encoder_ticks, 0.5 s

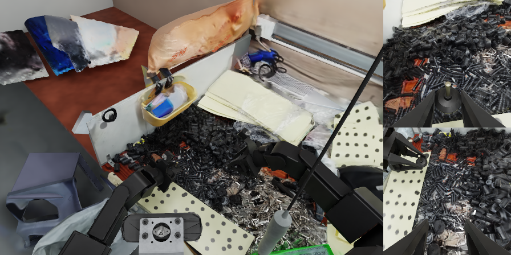R joints -40 49 46 -88 -67 28 45, 480 -199 162, 37 65 -66, 82 -57 -10, 46. L joints 20 -8 -26 84 10 -23 -32, 510 -4 90, 67 -61 -42, -72 -68 -15, 32. Camera -43 -21 855, 70 -5 -71, -3 -100 3
1593,2608,2577,1044,1287,2372,2562,46,2279,1960,1756,3008,2161,1788,1682,32

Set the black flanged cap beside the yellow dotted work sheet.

1609,2716,2577,1237,1171,2439,2660,52,2177,2035,1855,3117,2076,2050,1532,0
